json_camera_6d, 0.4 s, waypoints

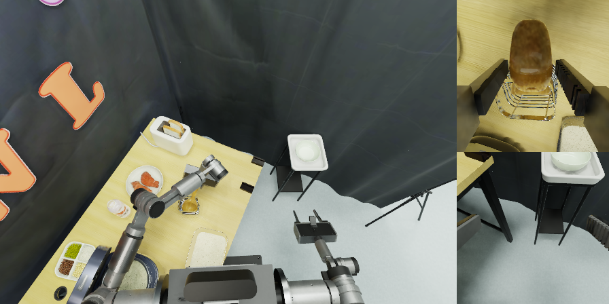R 372 295 1133, -2 -42 91, 100 -4 1, 92. L -159 172 1177, -27 46 85, 95 30 14, 42. Camera 1282, 0 -46 -89
{"right": {"position": [0.372, 0.295, 1.133], "rotation": [-0.035, -0.908, -0.418, 0.999, -0.041, 0.006], "gripper": 0.092}, "left": {"position": [-0.159, 0.172, 1.177], "rotation": [0.187, -0.839, 0.510, 0.945, 0.295, 0.139], "gripper": 0.042}}

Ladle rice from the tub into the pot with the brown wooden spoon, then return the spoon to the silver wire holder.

{"right": {"position": [0.371, 0.297, 1.134], "rotation": [-0.035, -0.909, -0.416, 0.999, -0.040, 0.005], "gripper": 0.092}, "left": {"position": [-0.159, 0.171, 1.177], "rotation": [0.187, -0.841, 0.507, 0.945, 0.294, 0.140], "gripper": 0.000}}
